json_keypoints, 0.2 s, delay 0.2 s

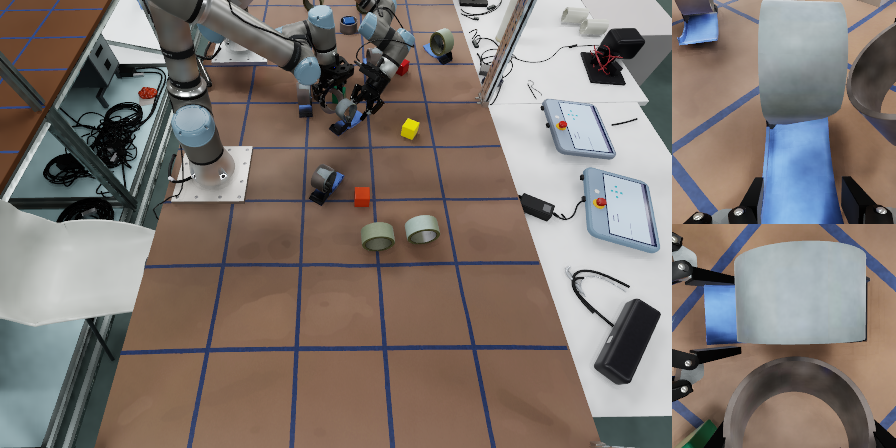R 411 -99 92, 8 -2 -100, -74 -67 -5, 80. L 505 -118 40, -55 -52 -65, -69 72 1, 54. Camera 430 -1154 989, -1 50 -86, 100 0 -1
{"right": {"points": [401.9, -96.8, 211.2, 448.0, -65.4, 93.9, 374.5, -132.7, 89.3]}, "left": {"points": [571.1, -55.0, 118.2, 479.7, -90.8, 39.9, 531.0, -144.2, 39.5]}}

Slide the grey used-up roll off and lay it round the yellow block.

{"right": {"points": [401.5, -95.0, 217.1, 433.0, -77.0, 98.9, 389.1, -117.2, 96.1]}, "left": {"points": [571.9, -54.9, 123.2, 494.7, -105.5, 44.7, 517.6, -129.4, 44.6]}}
